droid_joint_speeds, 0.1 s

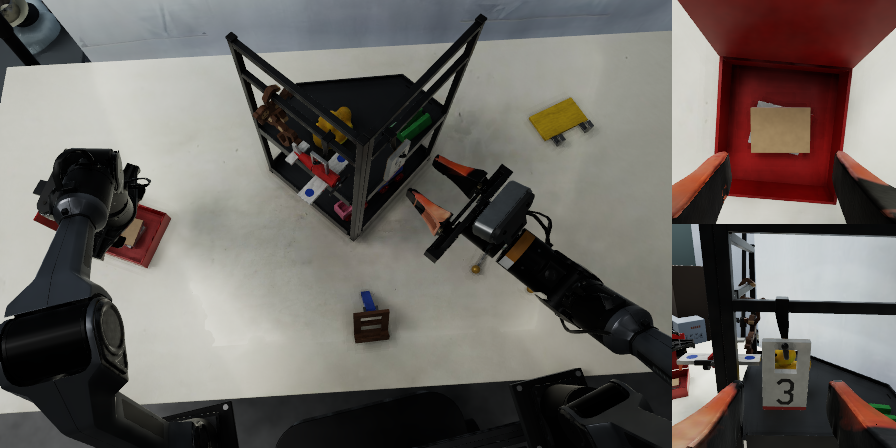R joints 14 80 -26 -30 -50 19, 322 -83 276, 73 68 -2, 68 -73 0, 55. L joints 5 110 -76 16 59 -71, 370 417 79, 8 24 -97, 95 -32 0, 65. Camera 73 59 874, 31 -2 -95, -8 -100 -1

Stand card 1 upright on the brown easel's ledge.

[-0.01, 0.00, -0.03, -0.02, 0.01, 0.02, 0.44, 0.00, 0.00, 0.00, 0.00, 0.00, 0.00, 0.35]
